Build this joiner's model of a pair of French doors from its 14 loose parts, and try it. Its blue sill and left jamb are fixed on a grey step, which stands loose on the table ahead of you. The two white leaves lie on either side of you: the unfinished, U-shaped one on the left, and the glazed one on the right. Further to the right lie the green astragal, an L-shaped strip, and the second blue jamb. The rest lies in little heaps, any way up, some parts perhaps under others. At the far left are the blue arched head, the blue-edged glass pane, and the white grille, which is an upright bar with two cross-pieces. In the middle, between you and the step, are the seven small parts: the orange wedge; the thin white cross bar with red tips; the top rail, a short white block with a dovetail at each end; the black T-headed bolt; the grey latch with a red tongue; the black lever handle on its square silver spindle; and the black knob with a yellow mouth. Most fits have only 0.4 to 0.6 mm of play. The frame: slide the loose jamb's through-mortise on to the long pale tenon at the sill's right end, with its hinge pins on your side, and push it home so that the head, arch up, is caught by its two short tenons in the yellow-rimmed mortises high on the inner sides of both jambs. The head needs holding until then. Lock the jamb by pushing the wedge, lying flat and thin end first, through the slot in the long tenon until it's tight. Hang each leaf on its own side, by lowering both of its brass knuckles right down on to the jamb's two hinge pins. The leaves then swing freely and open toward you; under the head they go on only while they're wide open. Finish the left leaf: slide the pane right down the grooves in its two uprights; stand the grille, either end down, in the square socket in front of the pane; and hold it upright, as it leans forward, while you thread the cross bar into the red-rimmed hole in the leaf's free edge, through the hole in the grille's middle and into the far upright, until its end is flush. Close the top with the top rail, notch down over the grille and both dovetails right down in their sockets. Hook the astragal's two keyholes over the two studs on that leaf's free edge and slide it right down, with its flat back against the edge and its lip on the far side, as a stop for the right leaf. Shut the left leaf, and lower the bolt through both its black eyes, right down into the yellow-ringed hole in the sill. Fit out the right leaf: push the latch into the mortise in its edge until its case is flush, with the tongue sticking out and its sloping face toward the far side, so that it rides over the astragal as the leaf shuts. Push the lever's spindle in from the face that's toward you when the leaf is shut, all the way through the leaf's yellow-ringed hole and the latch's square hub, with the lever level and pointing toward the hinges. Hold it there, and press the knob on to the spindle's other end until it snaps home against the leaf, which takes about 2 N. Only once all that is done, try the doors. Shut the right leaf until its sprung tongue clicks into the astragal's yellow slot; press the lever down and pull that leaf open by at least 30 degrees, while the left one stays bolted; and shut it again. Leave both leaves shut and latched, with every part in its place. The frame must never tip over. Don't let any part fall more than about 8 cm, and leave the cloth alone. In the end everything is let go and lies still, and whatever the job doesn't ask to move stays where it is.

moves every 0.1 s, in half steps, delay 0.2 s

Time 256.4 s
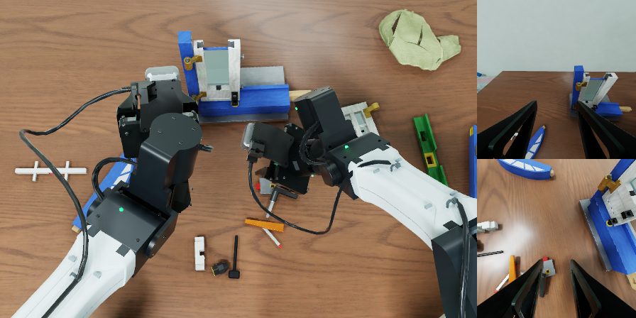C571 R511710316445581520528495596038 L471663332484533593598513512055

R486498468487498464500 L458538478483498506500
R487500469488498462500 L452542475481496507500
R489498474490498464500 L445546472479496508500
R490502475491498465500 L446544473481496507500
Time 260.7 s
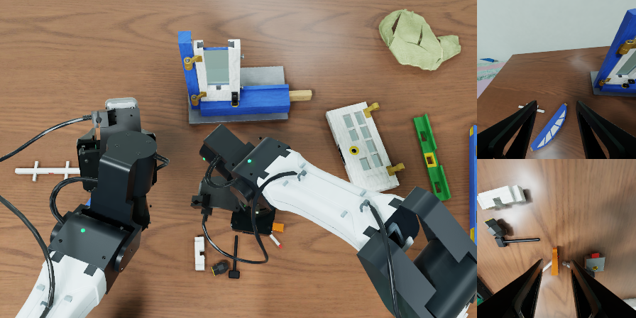C571 R506720295495600497520504598038 L455676323476549584596523515055

R515518487
R514516488
R514516488
R514516488
R512512489
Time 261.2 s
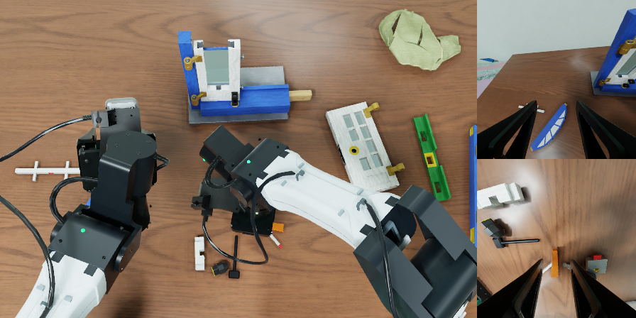C571 R507721294495600496520505598038 L455676323476549584596523515055

R507508495
R504502498
hold
hold
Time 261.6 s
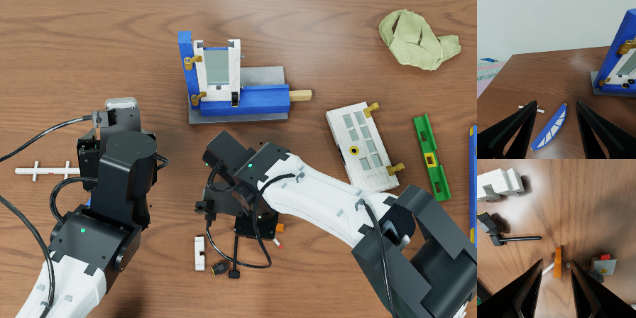C571 R508723293497600495519506598038 L455676323476549584596523515055

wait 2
R500502503
R500506503
R501512501499502501500
R503518500
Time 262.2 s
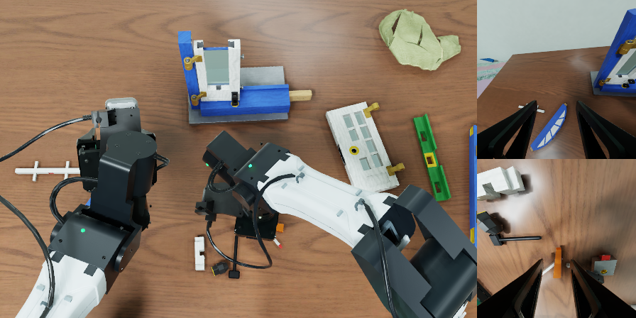C571 R508723293496600495518506598038 L455676323476549584596523515055

R503520500
R503520500
R503516500
R503514500499502501500
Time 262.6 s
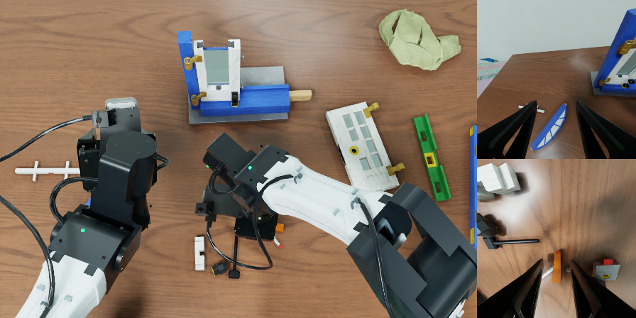C571 R508725293496600495518506598038 L455676323476549584596523515055

R501508501
R503504500
hold
hold
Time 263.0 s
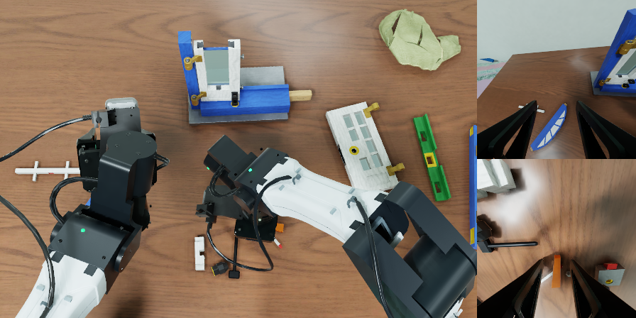C571 R508727293496600495518505598038 L455676323476549584596523515055

hold
hold
hold
hold
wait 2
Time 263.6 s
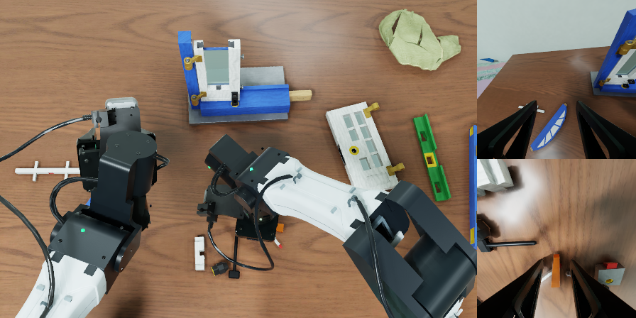C571 R508727293496600495519506598038 L455675323476549584596523515055

hold
R500500500500500500462
R500500500500500500462
R500500500500500500487
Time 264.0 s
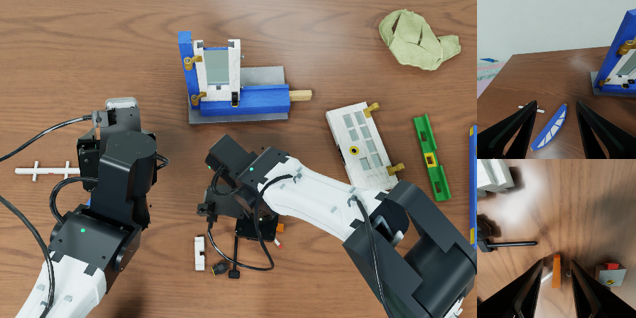C571 R508727293495600495519506598014 L455675323476549584596523515055

R500500500500500500491
R500500500500500500491
R500500500500500500491
R488468513506500505491
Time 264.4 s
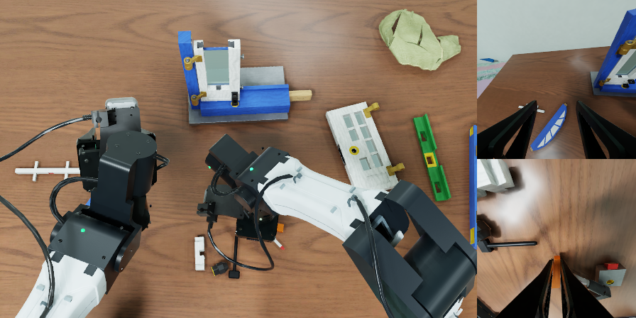C571 R508727293495600495519506598010 L455675323476549584596523515055

R476434527512500511491
R473418524513500512491
R469406523515498513491
R482416499512494508491
R493436475509490502491
R495444463507486501491
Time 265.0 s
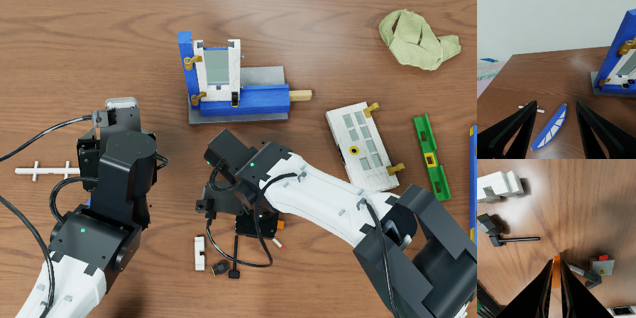C571 R508721293495600495519506598010 L455675323476549584596523515055

R495450455510484501491
R502464453510482498491
R510478453508482497491
R522496452508480494491
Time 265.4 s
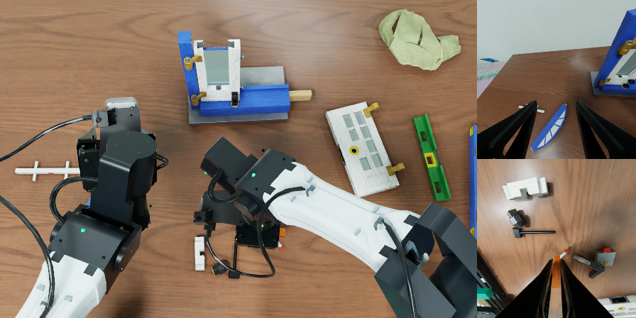C571 R508716287495600495513506599010 L455675323476549584596523515055

R526506456510482495491
R518502471511484497491
R512498481511486499491
R508494485511486499491
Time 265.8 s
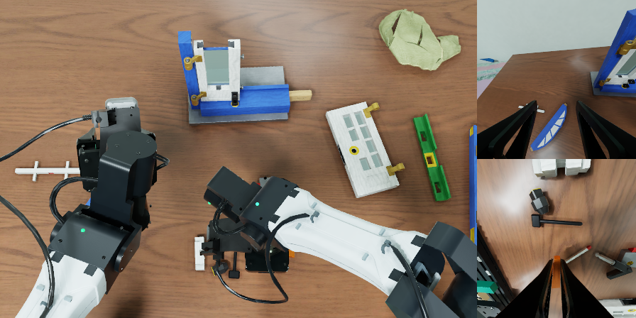C571 R512719278500600493505507600010 L455675323476549584596523515055

R508494485511488499491
R505494488510488501491
R504492493510490501491
R500486497509492502491
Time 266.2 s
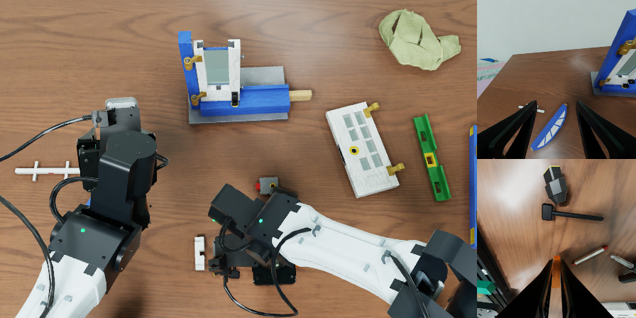C571 R515722274503600494500506600010 L455675323476549584596523515055

R497486497510492504491
R497486497510492504491
R498488493511490502491
R500488494511490502491
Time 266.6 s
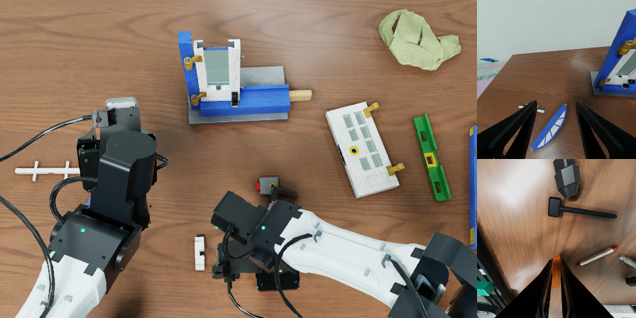C571 R516723272503600494498506600010 L455675323476549584596523515055

R497484500510492504491
R495482506510494504491
R492480509510496504491
R492480509510496504491
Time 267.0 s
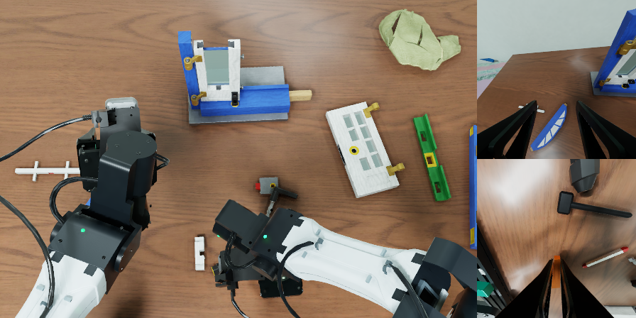C571 R517724270504600494496506600010 L455675323476549584596523515055

R492480506510496504491
R492480506510496504491
R493484507507498504491
R497492506
R499496501
